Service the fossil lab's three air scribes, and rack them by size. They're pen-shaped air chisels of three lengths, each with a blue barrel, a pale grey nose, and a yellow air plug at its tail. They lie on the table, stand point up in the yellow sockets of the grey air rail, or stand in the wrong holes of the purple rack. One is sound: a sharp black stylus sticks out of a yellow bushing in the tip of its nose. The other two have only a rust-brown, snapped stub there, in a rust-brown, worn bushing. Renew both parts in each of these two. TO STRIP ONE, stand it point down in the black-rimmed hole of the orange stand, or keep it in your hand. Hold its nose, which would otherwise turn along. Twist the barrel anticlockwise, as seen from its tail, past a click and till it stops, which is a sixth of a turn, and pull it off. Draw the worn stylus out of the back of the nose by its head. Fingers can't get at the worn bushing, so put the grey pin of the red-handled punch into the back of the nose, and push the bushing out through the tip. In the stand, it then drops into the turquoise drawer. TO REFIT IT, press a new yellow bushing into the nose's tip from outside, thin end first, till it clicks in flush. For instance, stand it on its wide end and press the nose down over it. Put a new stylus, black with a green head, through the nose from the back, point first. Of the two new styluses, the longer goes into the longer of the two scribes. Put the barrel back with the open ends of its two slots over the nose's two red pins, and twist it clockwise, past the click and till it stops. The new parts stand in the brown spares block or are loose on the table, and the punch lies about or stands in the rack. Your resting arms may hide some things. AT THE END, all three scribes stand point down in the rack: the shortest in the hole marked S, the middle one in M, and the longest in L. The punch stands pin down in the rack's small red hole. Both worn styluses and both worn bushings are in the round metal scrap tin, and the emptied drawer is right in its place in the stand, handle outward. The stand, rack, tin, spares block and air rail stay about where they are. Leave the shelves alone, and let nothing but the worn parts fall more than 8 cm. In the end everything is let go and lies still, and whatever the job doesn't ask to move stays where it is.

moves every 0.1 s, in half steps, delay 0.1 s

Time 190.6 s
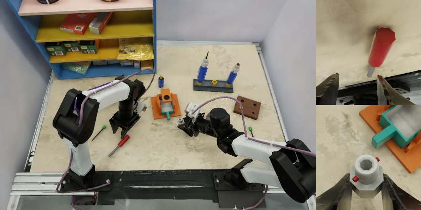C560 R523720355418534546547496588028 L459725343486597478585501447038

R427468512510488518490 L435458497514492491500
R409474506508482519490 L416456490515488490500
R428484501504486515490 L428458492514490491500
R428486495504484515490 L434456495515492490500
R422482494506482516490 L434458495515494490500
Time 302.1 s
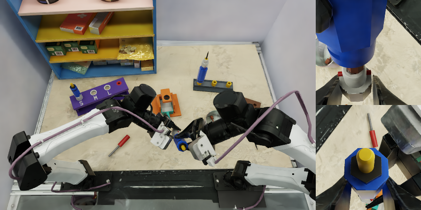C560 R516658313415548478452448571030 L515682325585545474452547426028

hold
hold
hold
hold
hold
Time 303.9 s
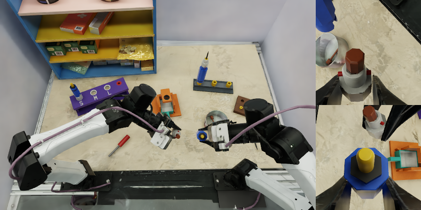C560 R535671324410543511493461592030 L515682325585545474453548426028

R511572554485508507490
R505556543488504505490
R502556546490504506490
R501554551492506506490
R505564566491512508490
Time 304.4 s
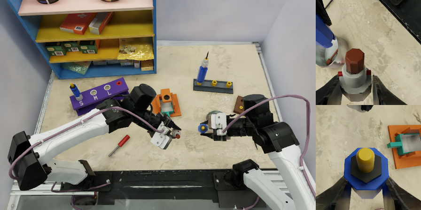C560 R539680333411542516502468595030 L515682325585545474453548426028

R505556556492510506490
R501554557492508506490
R500552560494510508490
R504560570492514509490
R504552554492512509490
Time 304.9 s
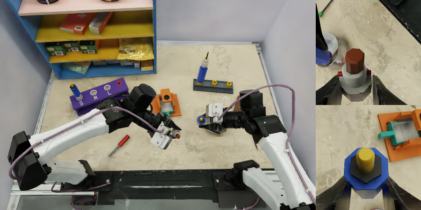C560 R540690345411541522511474596030 L515682325585545474453548426028

R501550557492514509490
R497548559492514512490
R498558572489516512490
R501552557488514510490
R499548558489516509490
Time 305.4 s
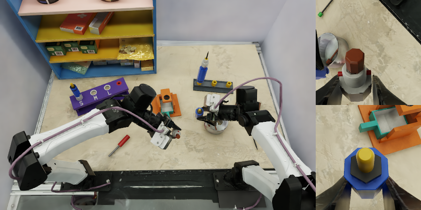C560 R541699357412540528521479596030 L515682325585545474453548426028

R496544561492518509490
R496554573491520511490
R490564579488524510490
R488562583488526510490
R484554587491526508490
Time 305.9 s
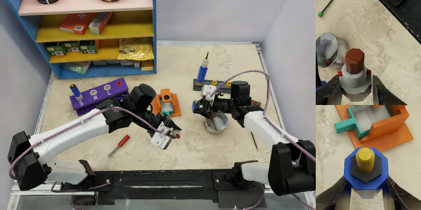C560 R540707370413537533530486594030 L515682325585545474453548426028

R487534563495520507490
R480528564495520507490
R476518575499524508490
R478516573499522508490
R479516575498524510490
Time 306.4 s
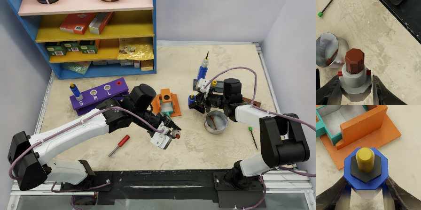C560 R537717381416537539540494591030 L515682325585545474453548426028

R481506574501526510490
R483496561504522507490
R482498554502520509490
R484498547499522508490
R489496540501518507490
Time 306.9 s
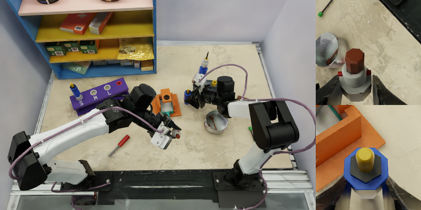C560 R534721389419535546549499587030 L515682325585545474453548426028

R488500536499520508490
R490500532499520508490
R492506528501518507490
R494510521501514504490
R496510517503510503490
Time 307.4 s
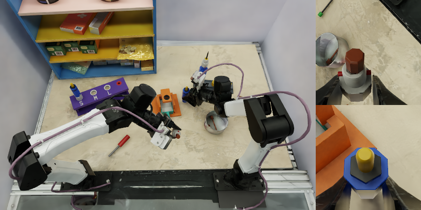C560 R533723393421534552556503583030 L515682325585545474453548426028

R497510513503508503490
R498514510503506503490
R498516507503506503490
R497512505503506503490
R498506504501506502490
